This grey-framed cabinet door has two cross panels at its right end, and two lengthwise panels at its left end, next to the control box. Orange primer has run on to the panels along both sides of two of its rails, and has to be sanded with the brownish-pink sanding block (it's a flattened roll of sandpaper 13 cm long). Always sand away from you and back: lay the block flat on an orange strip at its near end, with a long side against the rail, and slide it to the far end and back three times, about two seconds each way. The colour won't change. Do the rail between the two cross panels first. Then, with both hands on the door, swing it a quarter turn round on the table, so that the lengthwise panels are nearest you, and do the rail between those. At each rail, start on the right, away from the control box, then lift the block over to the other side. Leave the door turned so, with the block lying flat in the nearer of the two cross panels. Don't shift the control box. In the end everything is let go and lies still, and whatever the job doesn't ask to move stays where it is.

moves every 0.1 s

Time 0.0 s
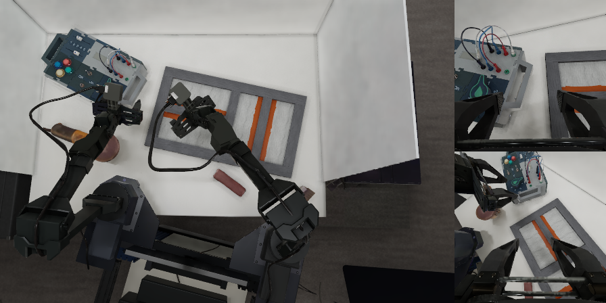C581 R467745322450580533569513571068 L421753337510570570403492523068

R503509489496498496494
R507519478493496492494
R511524469490495489500
R510526465489495488500
R507521468490495489500
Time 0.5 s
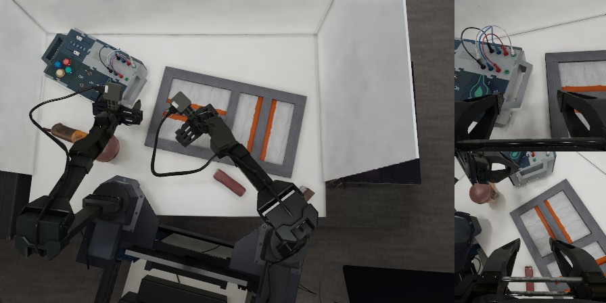C581 R471753313460589521567513573062 L421753337510570570403492523068

R510519468491495489500
R514521467490495488500
R514519470491496488500
R515517469491496487500
R518517467491496486500
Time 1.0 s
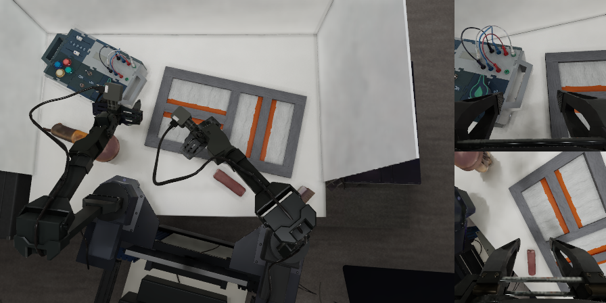C581 R478762301475597506565512575062 L421753337510570570403492523068

R516514472492496487500
R518514472492496487500
R522514470491496485500
R519512474493497487500
R521511473493497486500
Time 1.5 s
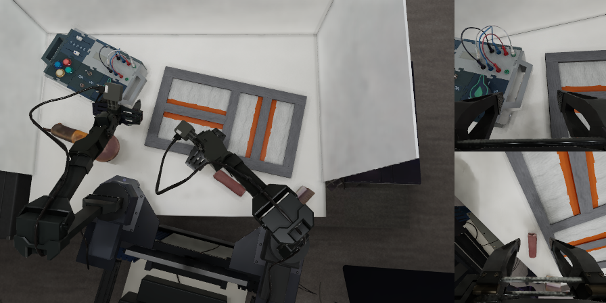C581 R486767290494600493563509577062 L421753337510570570403492523068

R525510471492497484500
R522508475493497486500
R525506476494497485500
R529505474494497482500
R523504479495497485500
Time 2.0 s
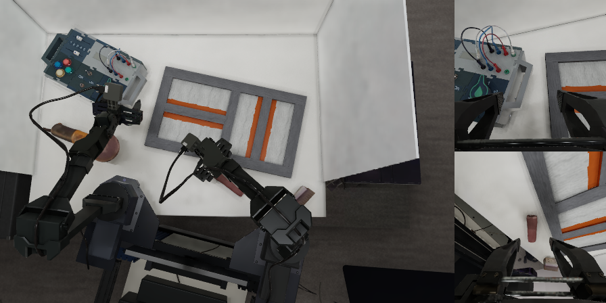C581 R497770279516597483562503579062 L421753337510570570403492523068

R521511479496497489500
R520517480497498491500
R518519481498499492500
R513519484499499495500
R509518488499499497500
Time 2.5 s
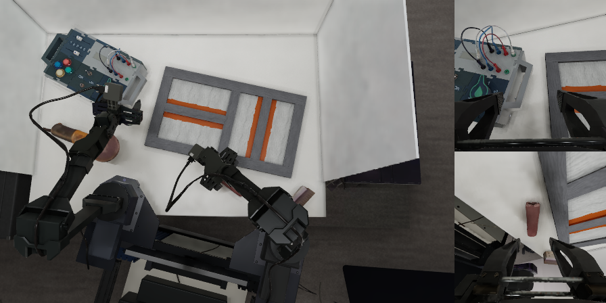C581 R503776273526594480560500580062 L421753337510570570403492523068

R507516490
R505513492
R504511493
R504509493
R504508493
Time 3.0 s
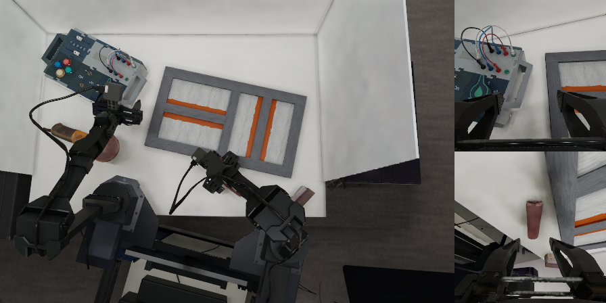C581 R505782270526594480560500580062 L421753337510570570403492523068

R503508494
R504509494
R503507494
R503504495
R502502496
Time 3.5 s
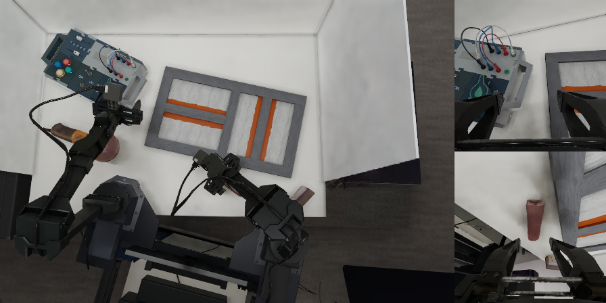C581 R506784269526594480560500580062 L421753337510570570403492523068

R501501497
R501501497
R501501497
hold
hold
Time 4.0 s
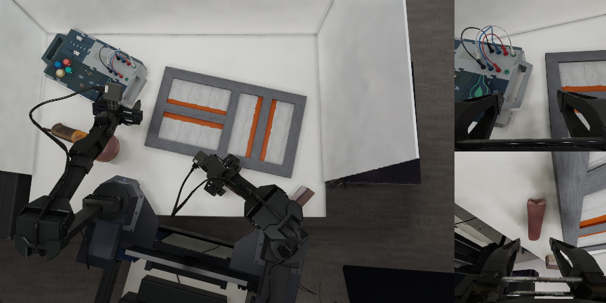C581 R506785269528594480560500580062 L421753337510570570403492523068

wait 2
R499508501
R500515502
R500517502501501500500
R500511502
R501509502
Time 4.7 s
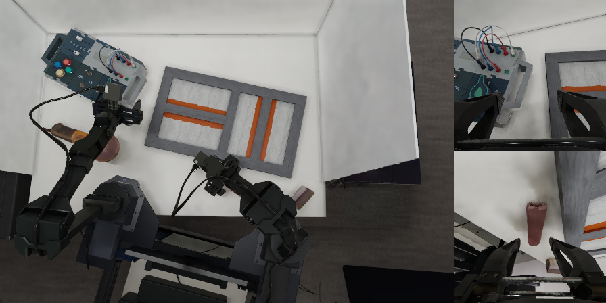C581 R506790269528594480560499580062 L421753337510570570403492523068

R500509501
R500510501
R500509501
R500509501
R501508501
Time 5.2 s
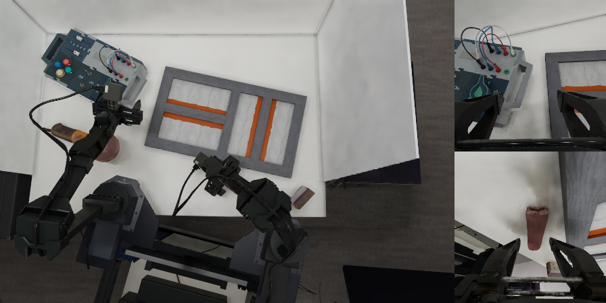C581 R506794269528594480560499580062 L421753337510570570403492523068

R500507501
R501504501
R500502501
hold
hold
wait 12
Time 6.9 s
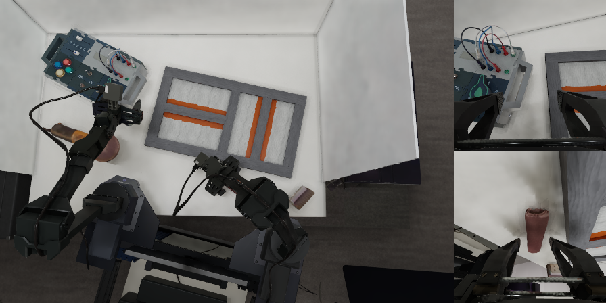C581 R506795269528594480561499580062 L421753337510570570403492523068

R500499501500500500460
R500500500499500500460
R500500500500500500460
R499500501500500500462
R500500500500500500462
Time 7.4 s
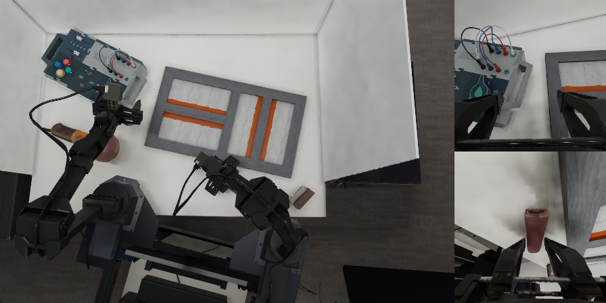C581 R507795269528594480561499579038 L421753337510570570403492523068

R499500501500500501462
R500488500
R499475501
R503468505500503500490
R507469509501506501490
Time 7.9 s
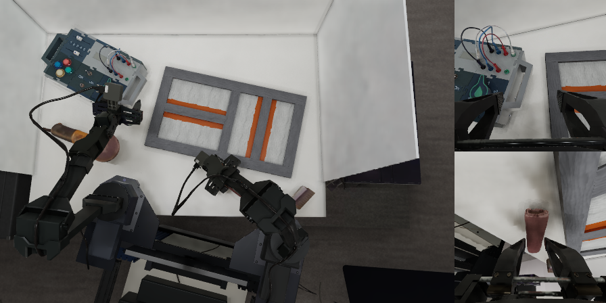C581 R508789269528593478562499578038 L421753337510570570403492523068

R514479517501513501490
R519488524501518501490
R522494528501521501490
R522495529502522501490
R522496528502522501490
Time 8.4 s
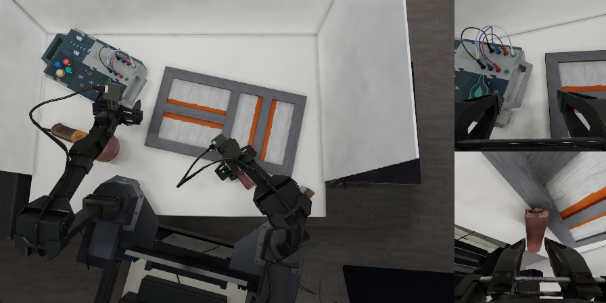C581 R518785278521594472582499558038 L421753337510570570403492523068

R522497528501522501490
R522498528501522501490
R523499528501522500490
R524499527501522500490
R523500527501521500490
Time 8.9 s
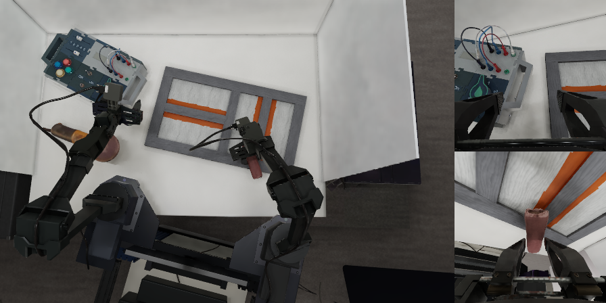C581 R529785289510594467596499528038 L421753337510570570403492523068

R524500527500521500490
R523499528500522500490
R524499528500522500490
R522499527501521500490
R515499520501514501490
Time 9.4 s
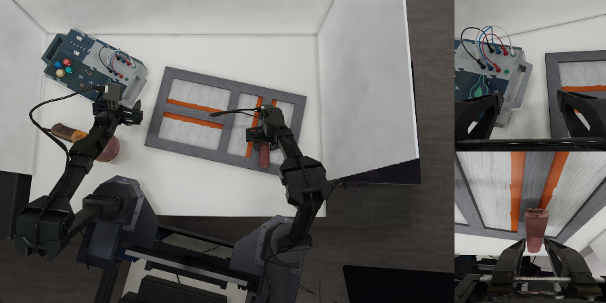C581 R539785299499594465600499496038 L421753337510570570403492523068

R512499517501512500490
R511500516501512500490
R511500516501512500490
R509499514501509500490
R506502510501505500490
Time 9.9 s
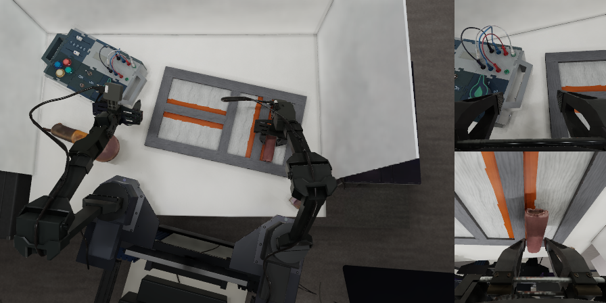C581 R544786303494594465598499480038 L421753337510570570403492523068

R502504508
R501506507501502500490
R502506507
R502507507
R502506507502502500490
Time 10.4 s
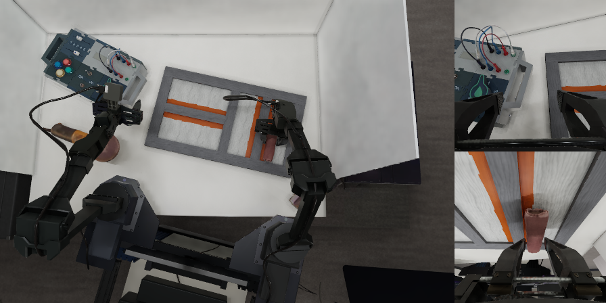C581 R545788304493593465598499479038 L421753337510570570403492523068

R501503506
R501500505
R500499504
R500499504
R500499504
R500499504
R500499503
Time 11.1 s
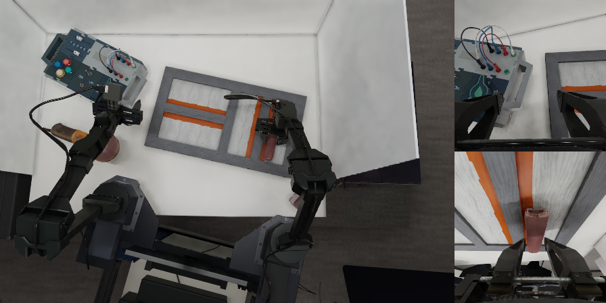C581 R546789305493594466597499477038 L421753337510570570403492523068

R500499502
R500499502
hold
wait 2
R499502499
R499507497
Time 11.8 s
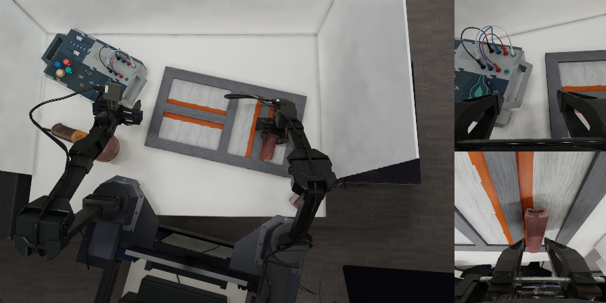C581 R545789306493594467597500477038 L421753337510570570403492523068

R497510495
R496512492
R495509490
R494507489
R494506490
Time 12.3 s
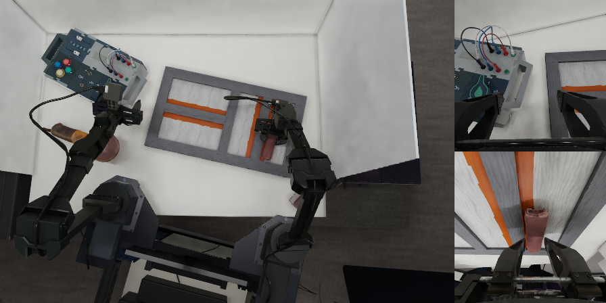C581 R545792306492594468597500476038 L421753337510570570403492523068

R495505491
R498504497
R500503503
R501502510
R503501515
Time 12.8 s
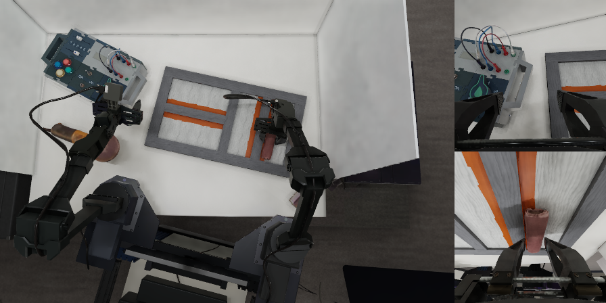C581 R545792306492594466597499476039 L421753337510570570403492523068

R505501520
R506502520
R507502520
R507502522
R508500525
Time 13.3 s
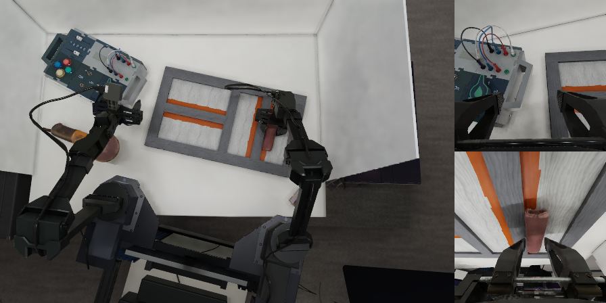C581 R546792314492593465597499476039 L421753337510570570403492523068

R508500526
R509500526
R508501523
R507501522
R507501522
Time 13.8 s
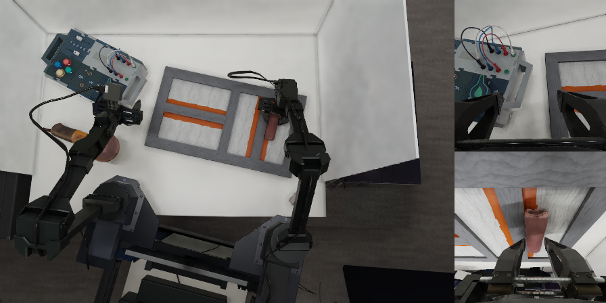C581 R548792326492594466597499476039 L421753337510570570403492523068

R507500522
R507499522
R508499521
R507499519
R503499507
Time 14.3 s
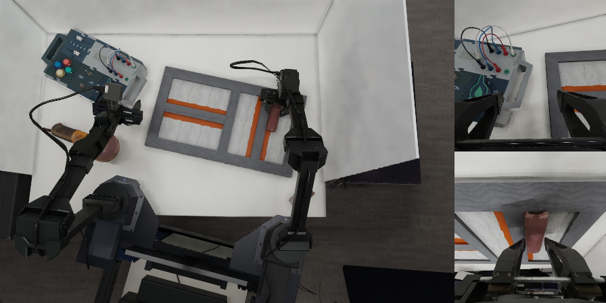C581 R550792333492594466597499476039 L421753337510570570403492523068

R499499495
R497499488
R495498482
R494499476
R492497474
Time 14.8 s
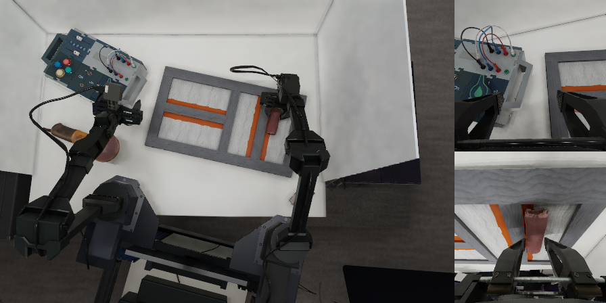C581 R550792330492594468597500476039 L421753337510570570403492523068

R491497472
R490496472
R489496471
R489495471
R489495472
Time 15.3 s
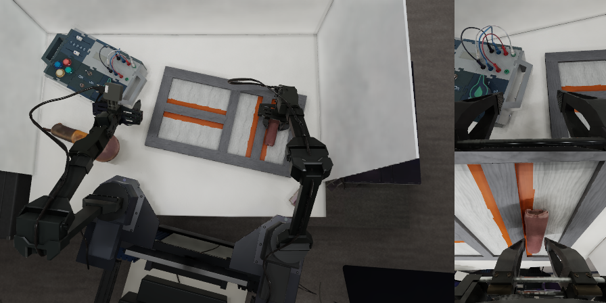C581 R548792318492594466597499476039 L421753337510570570403492523068

R490495473
R489497474
R490498474
R490498474
R491498475
